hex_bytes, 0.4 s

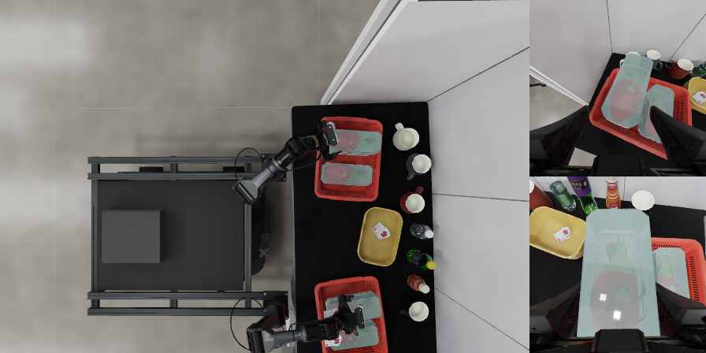R 314 1811 -498, 53 84 10, 17 1 -98, 85. L 234 1745 161, 68 70 20, 28 0 -96, 99. Camera 2011, -2 100 1, 100 2 0

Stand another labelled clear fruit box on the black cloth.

7C95347D39777FD5DA3F1800800800800800800001
